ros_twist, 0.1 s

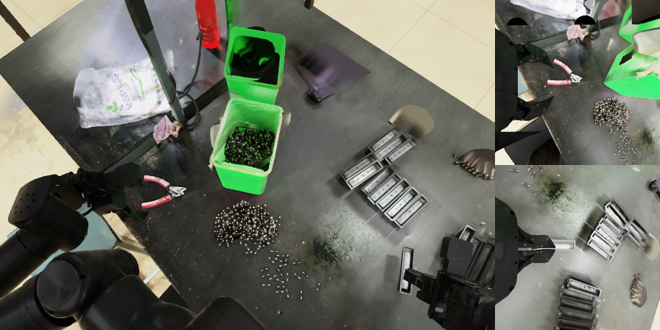R 469 -247 66, 26 15 -95, 46 -89 -1, 2. L 131 421 91, 28 -6 -96, -52 -85 -10, 74. Camera 145 39 991, 27 24 -93, 67 -74 0

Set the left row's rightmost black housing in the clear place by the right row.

right_twist: {linear: {x: -0.166, y: -0.042, z: -0.035}, angular: {x: -0.01, y: 0.01, z: 0.80}}
right_gripper: {position: 0.000}
left_twist: {linear: {x: 0.000, y: 0.000, z: 0.000}, angular: {x: 0.00, y: 0.00, z: 0.00}}
left_gripper: {position: 0.075}
